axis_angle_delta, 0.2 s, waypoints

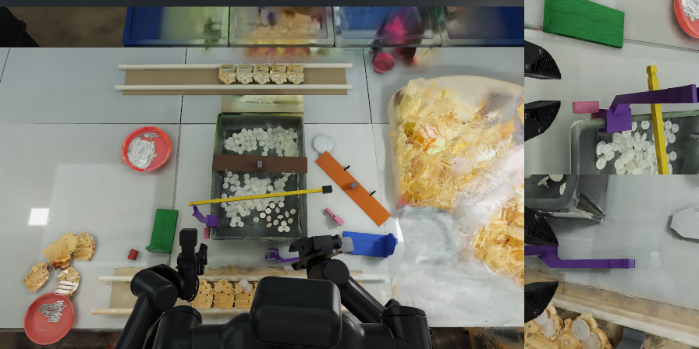R 250 -58 75, -3 27 -96, -99 -13 0, 41. L 277 279 116, 51 4 -86, 0 -100 -5, 25. Camera 74 59 1389, 35 0 -94, 0 -100 0

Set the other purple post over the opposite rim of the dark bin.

right position: 0.0 0.6 -1.6; rotation: -0.86 0.16 -0.49 0.1; gripper: 4.2
left position: 0.0 0.0 -0.1; rotation: -0.90 -0.40 -0.16 0.7; gripper: 2.5
